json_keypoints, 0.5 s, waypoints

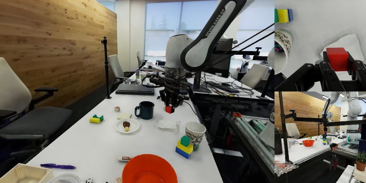R 445 -53 156, 0 -2 -100, 84 -54 1, 30. Camera 446 580 460, 25 -91 -33, -96 -27 1
{"arm": {"points": [445.5, -50.9, 276.1, 424.4, -39.7, 155.9, 466.5, -66.4, 156.3]}}

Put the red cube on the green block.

{"arm": {"points": [388.1, 52.5, 278.0, 379.5, 58.1, 158.0, 396.7, 47.8, 157.9]}}
